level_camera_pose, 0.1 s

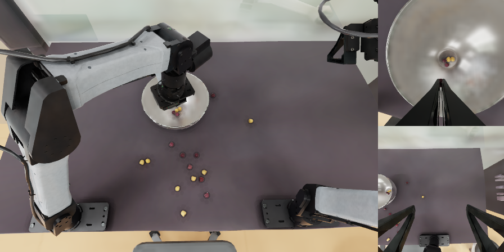R 349 306 318, -1 88 47, 100 0 2, 98. L -45 518 334, -9 99 12, 88 2 48, 7. Camera 617, 1 89 45, 100 -1 0
R587577330499588547600500502098 L489630333491599512588502548007

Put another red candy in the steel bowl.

L489635338490598514588502547007
